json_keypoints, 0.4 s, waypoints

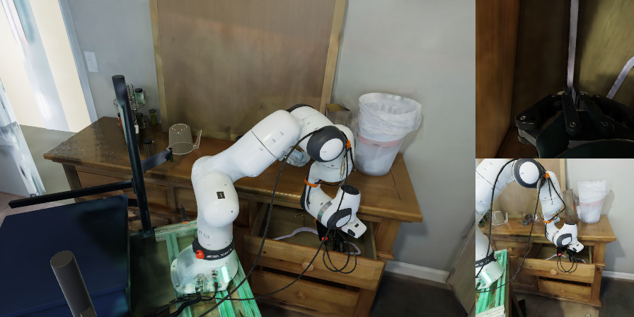R 523 52 -218, 3 4 -100, 35 94 5, 11. Camera -153 -713 817, 26 81 -52, 95 -30 0
{"arm": {"points": [518.8, 47.3, -97.7, 517.6, 37.8, -218.3, 528.2, 66.4, -216.8]}}

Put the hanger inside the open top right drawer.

{"arm": {"points": [519.0, 48.3, -106.0, 522.0, 44.9, -226.4, 528.7, 63.7, -225.0]}}
